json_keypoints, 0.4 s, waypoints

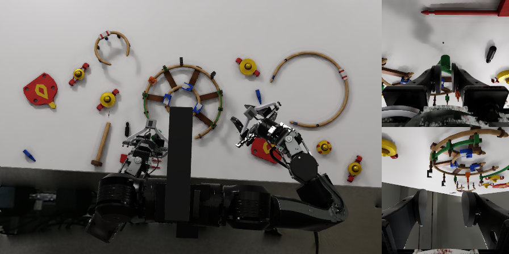R 273 -147 160, 53 61 -59, -75 66 0, 50. L 196 115 58, 48 -5 -88, 10 100 -1, 16. Camera 10 -17 1560, 15 1 -99, 7 -100 0
{"right": {"points": [209.3, -220.3, 230.1, 299.5, -170.5, 159.5, 247.1, -124.2, 159.8]}, "left": {"points": [137.8, 121.5, 163.0, 197.3, 133.1, 57.9, 193.8, 97.2, 58.1]}}

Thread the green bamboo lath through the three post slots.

{"right": {"points": [209.3, -220.4, 230.1, 299.7, -170.6, 159.5, 246.9, -124.1, 159.8]}, "left": {"points": [148.1, 138.8, 163.0, 206.7, 137.0, 57.9, 202.8, 117.3, 58.0]}}
